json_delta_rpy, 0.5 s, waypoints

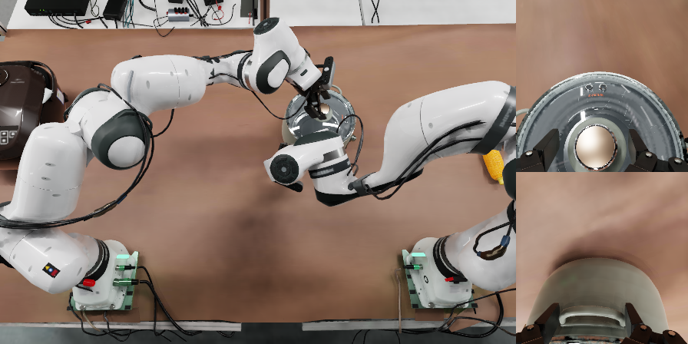R 339 -120 120, 49 -26 -83, 43 90 -3, 73. L 461 -186 195, -14 -55 -82, -97 24 0, 76. Camera -96 20 1060, 36 2 -93, 0 -100 -2

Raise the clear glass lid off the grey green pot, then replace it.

{"right": {"position": {"x": -6.0, "y": -2.0, "z": -4.0}, "rotation": {"roll": 1.0, "pitch": 0.0, "yaw": -1.1}, "grip": 0.36}, "left": {"position": {"x": -2.2, "y": 3.3, "z": 0.6}, "rotation": {"roll": -0.1, "pitch": 0.3, "yaw": -0.2}}}
